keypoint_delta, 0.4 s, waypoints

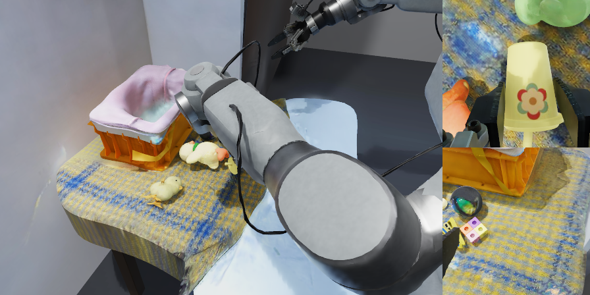R 142 377 878, -81 59 0, 2 4 100, 100. L 47 549 585, 21 92 34, 49 21 -85, 35. Camera 601, 0 65 76, 100 0 0

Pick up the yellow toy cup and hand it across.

L500465501482493530517507471
